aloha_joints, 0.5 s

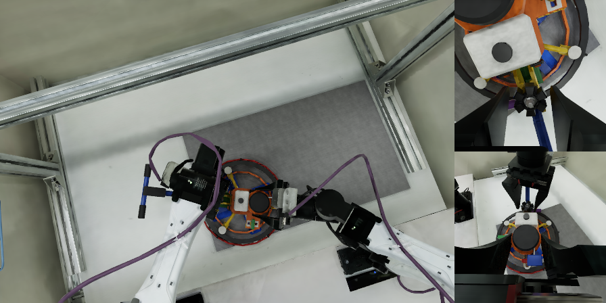R joints 41 72 28 27 -25 -8, 231 -13 151, 38 89 -27, 92 -38 3, 62. L joints -34 108 93 -76 0 -83, 270 85 130, 1 -1 -100, -76 64 -1, 51. Camera 233 70 956, 18 -5 -98, -28 -96 0
[-0.592, 1.889, 1.629, -1.322, 0.002, -1.454, 0.59, 0.714, 1.259, 0.492, 0.471, -0.442, -0.143, 0.72]

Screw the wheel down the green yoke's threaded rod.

[-0.584, 1.895, 1.630, -1.322, -0.004, -1.442, 0.58, 0.714, 1.259, 0.492, 0.471, -0.442, -0.143, 0.25]
